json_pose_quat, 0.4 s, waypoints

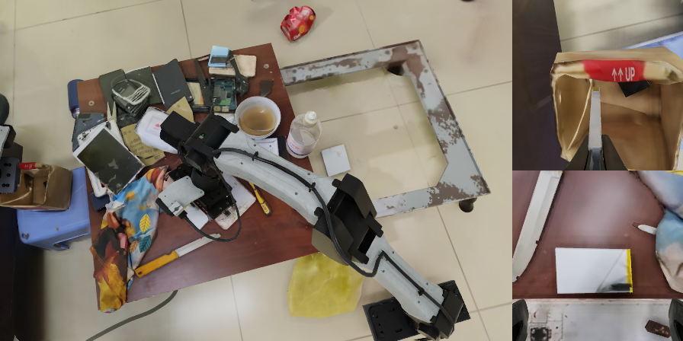R 339 87 54, -23 35 -91, 85 52 -1, 91. L 468 452 117, 25 17 -95, -20 -95 -23, 6. Camera 146 12 768, 31 -9 -95, -25 -97 1
{"right": {"position": [0.339, 0.087, 0.054], "rotation": [0.190, -0.478, -0.851, -0.100], "gripper": 0.091}, "left": {"position": [0.468, 0.452, 0.117], "rotation": [0.102, -0.982, 0.112, -0.114], "gripper": 0.006}}

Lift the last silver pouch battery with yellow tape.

{"right": {"position": [0.328, 0.096, 0.015], "rotation": [0.194, -0.466, -0.859, -0.085]}, "left": {"position": [0.472, 0.457, 0.042], "rotation": [0.091, -0.984, 0.121, -0.089], "gripper": 0.000}}
